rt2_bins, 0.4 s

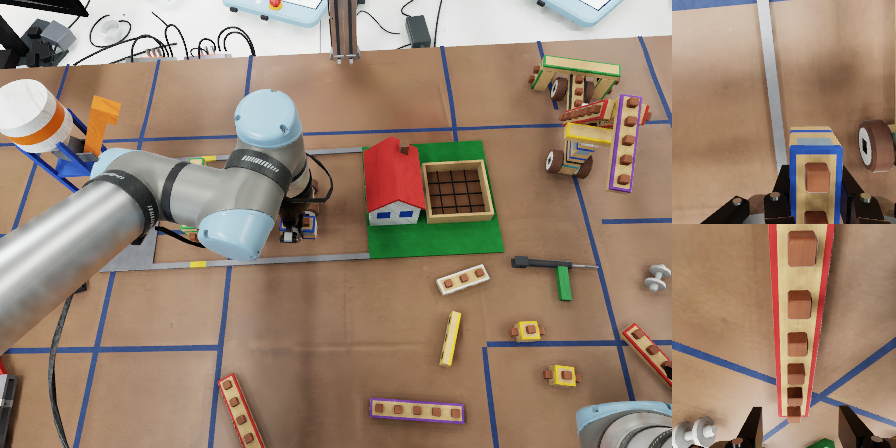R 270 -545 62, 48 31 -82, -54 84 0, 51. L 514 87 106, 0 2 -100, 100 -7 0, 32. Camera 192 -19 828, 41 5 -91, 0 -100 -5

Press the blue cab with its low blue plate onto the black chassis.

0 128 128 128 128 128 128 105 147 130 131 128 128 132 255
